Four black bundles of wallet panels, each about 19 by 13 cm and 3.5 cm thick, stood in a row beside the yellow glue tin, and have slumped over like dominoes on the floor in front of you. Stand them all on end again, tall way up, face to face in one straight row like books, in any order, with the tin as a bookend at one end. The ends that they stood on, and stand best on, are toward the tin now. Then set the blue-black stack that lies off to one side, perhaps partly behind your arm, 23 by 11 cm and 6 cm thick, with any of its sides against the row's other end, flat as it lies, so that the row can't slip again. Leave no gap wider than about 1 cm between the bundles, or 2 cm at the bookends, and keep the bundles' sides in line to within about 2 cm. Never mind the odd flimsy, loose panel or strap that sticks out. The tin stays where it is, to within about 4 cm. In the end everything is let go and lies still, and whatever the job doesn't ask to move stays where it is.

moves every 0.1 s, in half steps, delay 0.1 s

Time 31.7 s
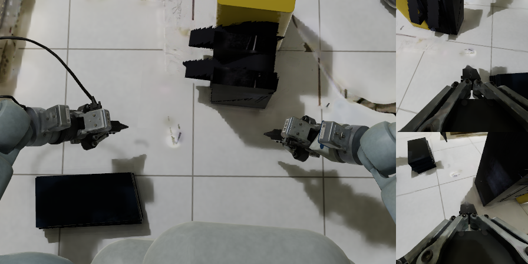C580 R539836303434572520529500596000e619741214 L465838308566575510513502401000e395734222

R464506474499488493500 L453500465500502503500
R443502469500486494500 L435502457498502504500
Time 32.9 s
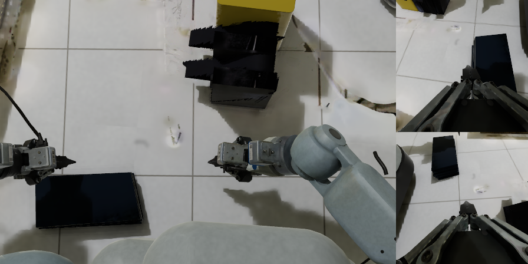C580 R509836288436577503505501600000e610749220 L437838288561579506507502400000e383716213

R459508483502488493500 L450502465
R438502473502484496500 L433504459498502504500
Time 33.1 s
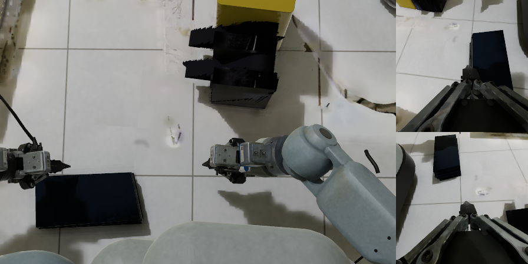C580 R505837286437578501502500600000e608750222 L433838285561579505506502400000e382714213

R469504488502492496500 L457506472
R471508486499492496500 L458504473498500504500
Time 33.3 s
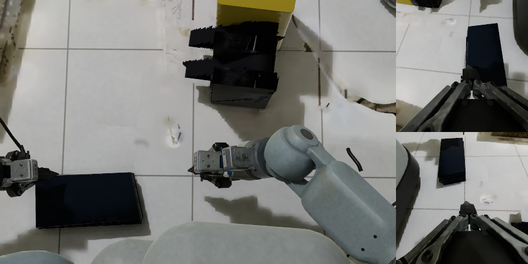C580 R498836283437578498496500600000e604752224 L428838281560580504505501400000e381711212

R461510482499490493500 L449502466500502503500
R445506477500488494500 L436506459498502504500
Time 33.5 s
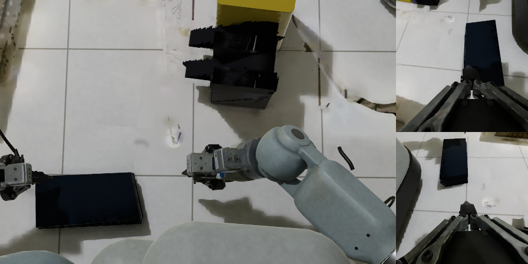C580 R494836282438579495493500600000e602753225 L424838279560580504504501400000e380709212

R469508488500492494500 L456506471
R480510491500494494500 L464504476498500504500
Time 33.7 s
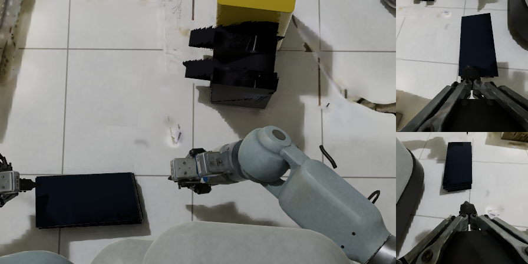C580 R488836279439579493489501599000e598755228 L418839275559581503504501400000e379706211

R483510494500494494500 L467502479
R479508490500494497500 L467502479500502503500
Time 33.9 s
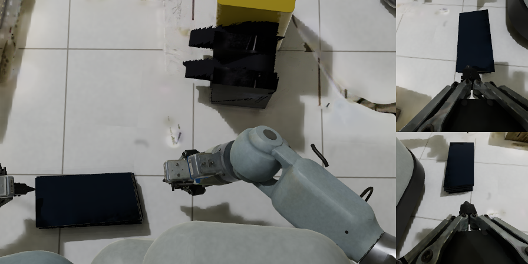C580 R485836278440580491486501599000e596755229 L415839273558581503503501400000e379705211

R487510495502496496500 L472502482
R494510497500496494500 L476502487
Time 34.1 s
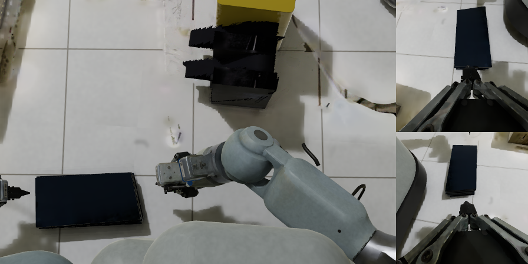C580 R482836276440580490484501599000e594756230 L413839271558582502502501400000e378704211

R497508500 L481504488
R500510503e487504498 L485504490500500503500
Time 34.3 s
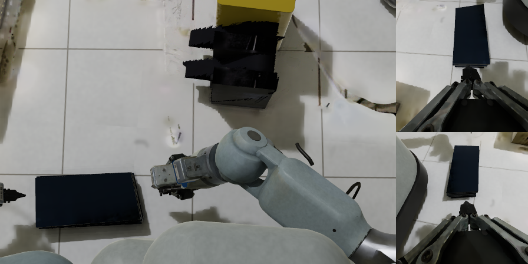C580 R480836275441580488482501598000e593757231 L411839270558582502502501400000e378703211

R500512500502498496500e487504498 L485502493
R500510497 L485500493
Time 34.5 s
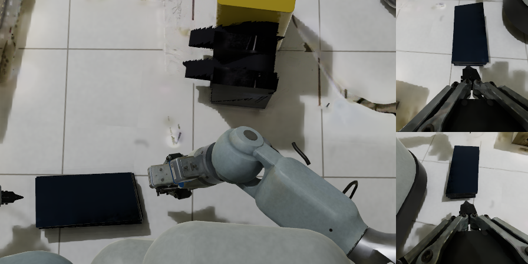C580 R479836276442580489481500598000e591757231 L410839269557582502502501400000e378703210

R500510497499498496500 L485502493
R504510502 L489502494
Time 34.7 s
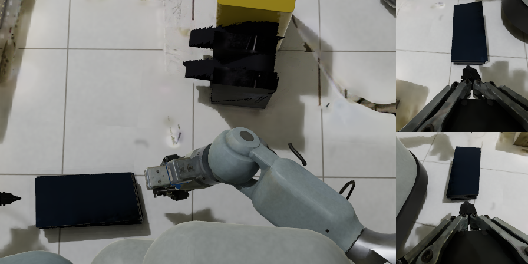C580 R478836274442580488480501598000e590757231 L408839268557582502502501400000e378702210

R508510506 L494502497
R513510507
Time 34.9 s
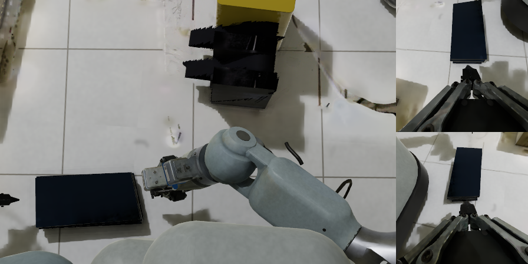C580 R477836274442580487479501598000e589758232 L408839268557582502502501400000e378702210

R514510506
R514510506
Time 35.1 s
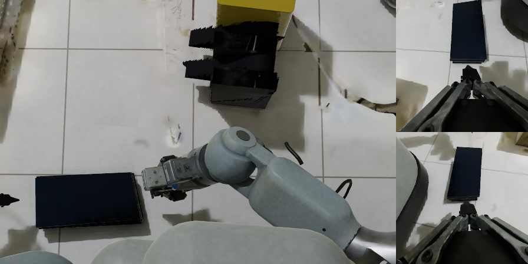C580 R477836274442581487479501598000e589758232 L408839268557582502502501400000e378702210

R511508506
R507504504
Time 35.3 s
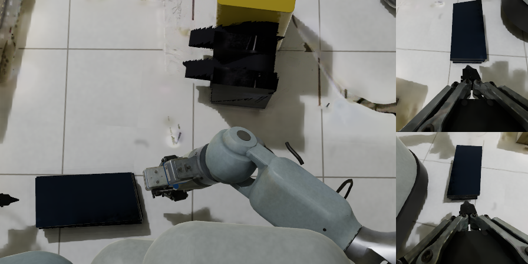C580 R478837274443581487480501598000e590757232 L407839268557582502502501400000e378702210

R504502504
hold
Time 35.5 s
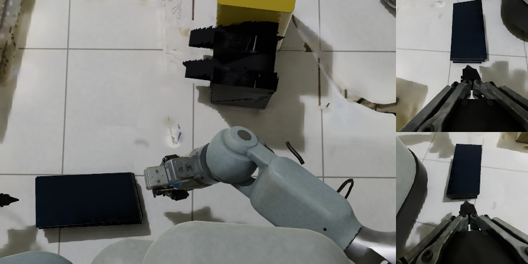C580 R478837275443581487480501598000e590757232 L407839268557582502502501400000e378702210

hold
hold
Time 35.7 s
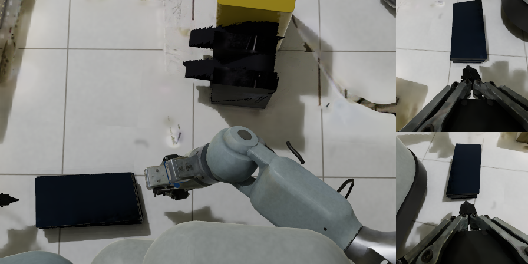C580 R478837275443581487480501598000e590757232 L407839268557582502502501400000e378702210

hold
R496522496500502500540 L507522499499502501540
R490544493500502500540 L514546500499502501540
R488558484499502501540 L523556503500502500540
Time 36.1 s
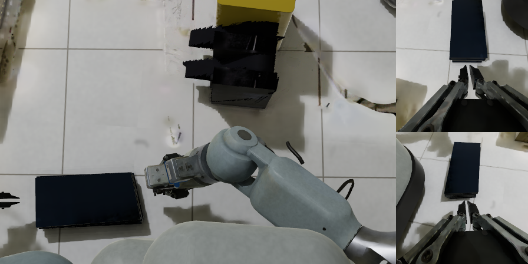C580 R478840276443581489481500598017e589758232 L408842268556583501501501400017e379705210

R486558483497502500529 L522554506500502500529
R479544481499502499517 L530538508500502500516
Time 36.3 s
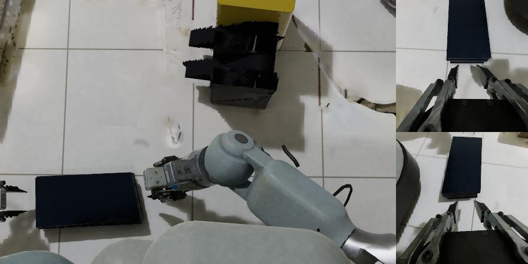C580 R477845275443581489482500598043e587758231 L410848267556583501500501400044e381711210

R469526482499500499508 L534524507501500499508
R464512479 L535510505
